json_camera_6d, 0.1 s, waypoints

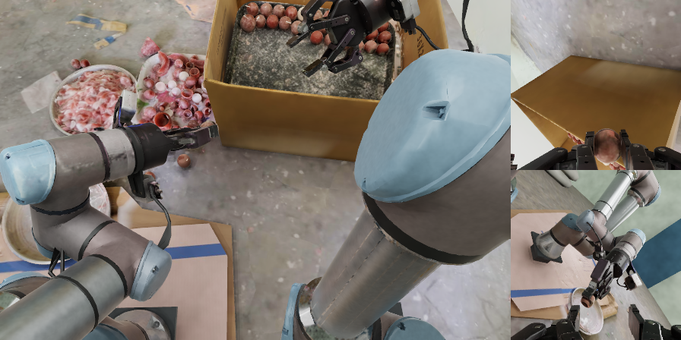R 78 -195 538, -82 57 11, -53 -65 -54, 54. L -96 -76 613, 64 -27 72, -76 -7 65, 30. Camera 900, 1 -39 -92
{"right": {"position": [0.078, -0.195, 0.538], "rotation": [0.234, 0.503, -0.832, -0.529, -0.653, -0.543], "gripper": 0.054}, "left": {"position": [-0.096, -0.076, 0.613], "rotation": [0.125, 0.959, 0.255, -0.758, -0.073, 0.648], "gripper": 0.030}}

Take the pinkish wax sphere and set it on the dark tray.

{"right": {"position": [0.003, -0.201, 0.552], "rotation": [0.429, 0.265, -0.864, -0.335, -0.842, -0.424], "gripper": 0.055}, "left": {"position": [-0.086, -0.146, 0.535], "rotation": [0.244, 0.900, 0.361, -0.575, -0.165, 0.801], "gripper": 0.000}}
